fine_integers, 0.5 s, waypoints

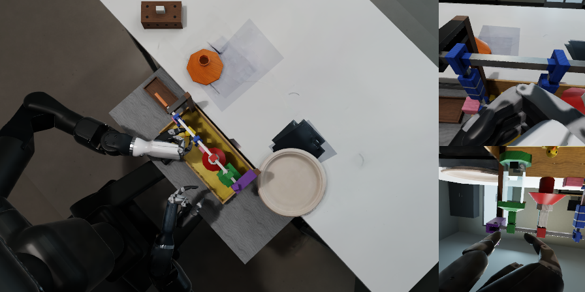R 367 -61 123, 98 -11 -17, 10 99 -7, 32, tips -13 84 178, -16 135 188, -23 87 125, -40 84 125, -57 84 116. L 447 106 80, 86 13 -50, 16 -99 2, 18, tips 21 99 169, 22 144 174, 26 104 118, 46 107 114, 62 108 107. Camera 437 -63 1102, 6 8 -100, 80 -61 0
36690,-6126,12302,330,17480,-1304,3184,-1271,8358,17826,-1617,13483,18844,-2263,8693,12516,-3969,8393,12499,-5730,8374,11645,44708,10574,7962,-26577,-2301,-15451,1797,2109,9871,16879,2239,14388,17351,2578,10440,11811,4634,10682,11378,6165,10816,10730

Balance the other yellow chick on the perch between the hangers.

36674,-6103,12297,326,17477,-1298,3508,-1247,8397,17820,-1610,13428,18840,-2263,8693,12516,-3969,8393,12499,-5730,8375,11644,44751,10827,7715,-26439,-2288,-15324,1703,2109,9869,16880,2238,14556,17389,2577,10441,11810,4634,10682,11377,6165,10816,10730
